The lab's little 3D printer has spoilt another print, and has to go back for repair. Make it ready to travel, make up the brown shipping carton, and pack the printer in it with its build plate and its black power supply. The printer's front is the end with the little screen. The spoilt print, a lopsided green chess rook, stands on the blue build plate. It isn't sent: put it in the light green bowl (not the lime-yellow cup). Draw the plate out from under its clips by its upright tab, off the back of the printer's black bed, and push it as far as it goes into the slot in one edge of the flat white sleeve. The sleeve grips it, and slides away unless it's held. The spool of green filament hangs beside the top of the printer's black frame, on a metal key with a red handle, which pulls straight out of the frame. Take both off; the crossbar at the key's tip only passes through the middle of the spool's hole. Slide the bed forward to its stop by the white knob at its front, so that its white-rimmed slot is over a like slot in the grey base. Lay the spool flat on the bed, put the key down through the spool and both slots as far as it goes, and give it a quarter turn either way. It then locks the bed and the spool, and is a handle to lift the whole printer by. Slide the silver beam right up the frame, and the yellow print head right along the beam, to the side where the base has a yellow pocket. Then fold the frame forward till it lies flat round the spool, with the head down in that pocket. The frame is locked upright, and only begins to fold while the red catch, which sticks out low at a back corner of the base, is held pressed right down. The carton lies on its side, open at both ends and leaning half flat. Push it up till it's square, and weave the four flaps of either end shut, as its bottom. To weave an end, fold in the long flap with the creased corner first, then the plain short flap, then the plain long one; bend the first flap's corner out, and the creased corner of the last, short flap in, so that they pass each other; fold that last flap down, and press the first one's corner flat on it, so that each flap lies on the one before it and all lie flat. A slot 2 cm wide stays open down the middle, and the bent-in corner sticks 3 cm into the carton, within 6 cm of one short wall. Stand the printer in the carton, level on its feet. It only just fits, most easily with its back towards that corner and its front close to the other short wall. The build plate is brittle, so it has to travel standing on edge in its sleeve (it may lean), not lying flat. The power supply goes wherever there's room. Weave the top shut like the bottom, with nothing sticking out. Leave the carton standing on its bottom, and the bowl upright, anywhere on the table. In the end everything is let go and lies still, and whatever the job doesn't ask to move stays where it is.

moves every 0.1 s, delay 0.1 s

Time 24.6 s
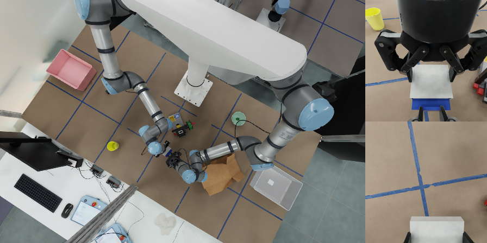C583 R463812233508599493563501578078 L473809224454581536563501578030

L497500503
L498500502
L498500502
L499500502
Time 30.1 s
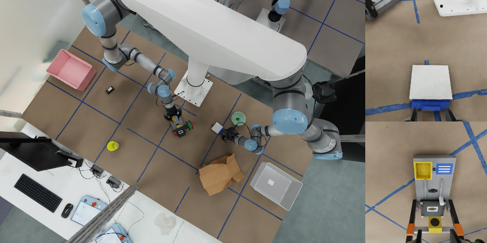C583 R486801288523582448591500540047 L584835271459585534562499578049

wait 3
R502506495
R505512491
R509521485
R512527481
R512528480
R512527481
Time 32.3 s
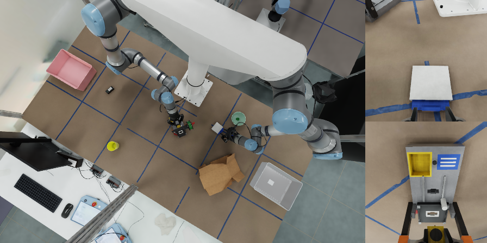C583 R490811280523582448592500540028 L584835271459585534562499578049

R500459500
R496462498
R493467497
R485477494
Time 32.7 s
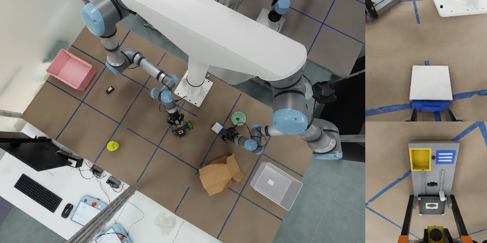C583 R490804280523582448592500540028 L584835271459585534562499578049

R478485491
R477491491
R478495492
R484497495
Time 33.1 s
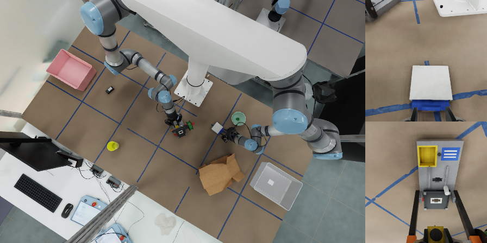C583 R487800278523582448592500540028 L584835271459585534562499578049

R489497497
R493498499499500500514
R496498499499500500513
R498499500499500500513
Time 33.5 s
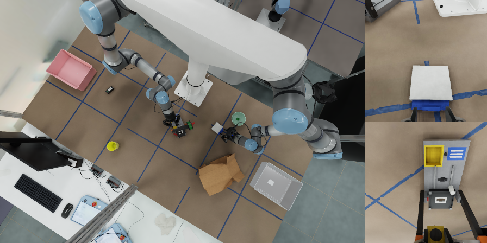C583 R483799277523582448592500540028 L584835271459585534562499578049

R498499500500500500513
hold
hold
R497492506
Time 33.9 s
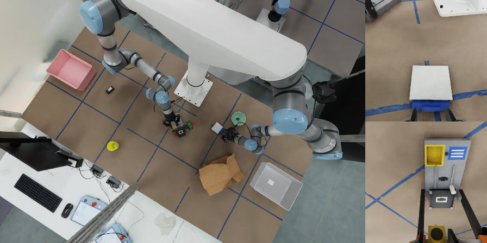C583 R483799277523582447592500540041 L584835271459585534562499578049

R495484512
R493482518500498500500
R492483523500495500500
R493497528501489501500
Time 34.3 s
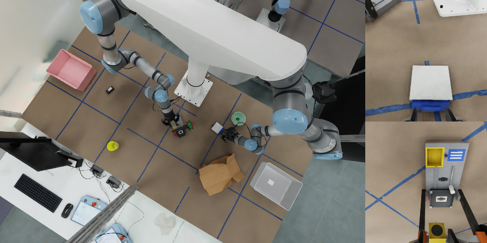C583 R482796279523582447591500541041 L584835271459585534562499578049

R495511531501484501500
R502525527502480501495
R508536522502478501495
R516543513502478501492
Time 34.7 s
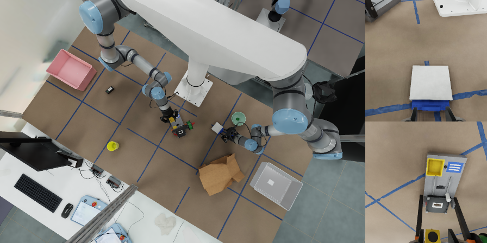C583 R480797286528582451586500551041 L584835271459585534562499578049

R520549506502479501492
R526551500501481501500
R530550494501482501500
R532551490501485500500
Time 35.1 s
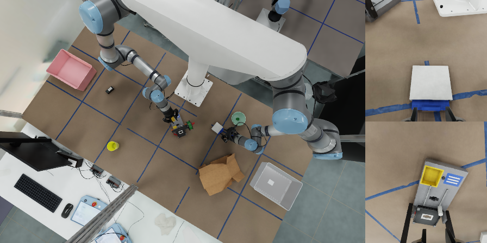C583 R484808288536583458576500565033 L584835271459585534562499578049

R534551487501486500500
R531548486501490500500
R528545486501493500500
R522536488500496500500
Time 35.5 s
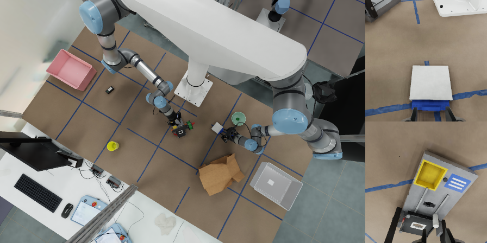C583 R491820285540584463568500573033 L584835271459585534562499578049

R517528491
R512518494
R508511497
R506506499500500500470
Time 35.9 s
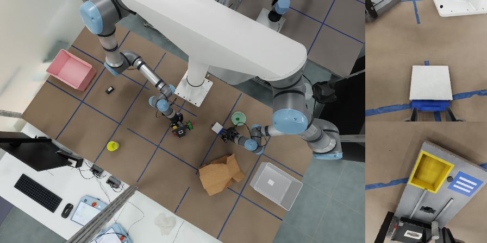C583 R495827282541584464566500575033 L584835271459585534562499578049

R504504500500500500470
R503502500500500500470
R502501500
R501501500501500500486
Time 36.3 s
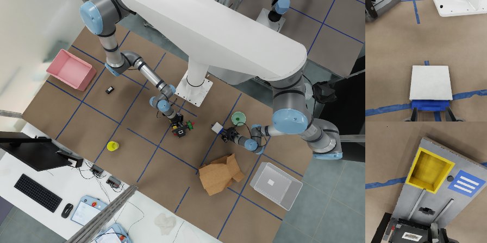C583 R496828282541584463566501575015 L584835271459585534562499578049

R501500501501500500492
R496500510501500500491
R492500519501500500491
R486500532
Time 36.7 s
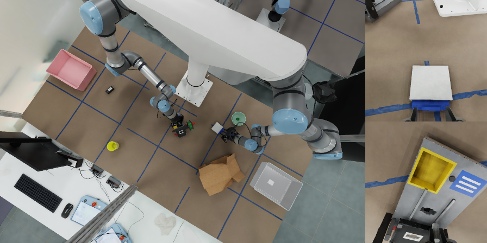C583 R497828282541584464566500575012 L584835271459585534562499578049

R482500542
R481500544
R481500543
R484500535
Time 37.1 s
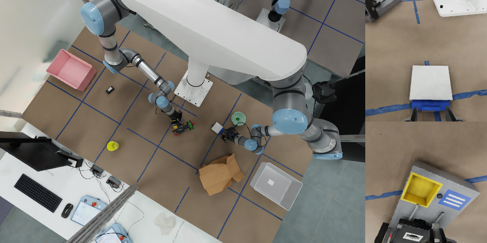C583 R494828289541584464566500575012 L584835271459585534562499578049

R487500528
R491500519
R494500512
R496500507
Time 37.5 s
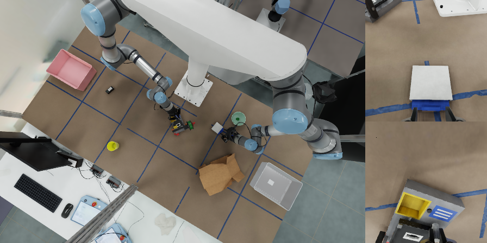C583 R490828297541584464566500575012 L584835271459585534562499578049

R497500504
R498500503
R498500502
R498500501
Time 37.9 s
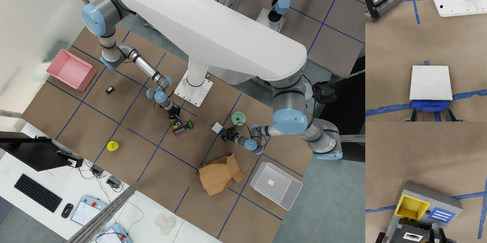C583 R490828298541584464566500575012 L584835271459585534562499578049

hold
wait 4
R498500500500500500515 L503490496
R499500500500500500515 L507480493
R499500500500500500515 L508467491500498502500
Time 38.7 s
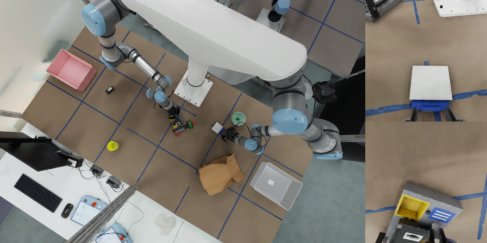C583 R490828299541584464566500575012 L584834271459585534562499578049

R499500499500500500515 L507458491500497503500
R500499499499500500506 L495452496500491507500
R500499498 L483449502501486510500
R496490502 L468447509502480514500
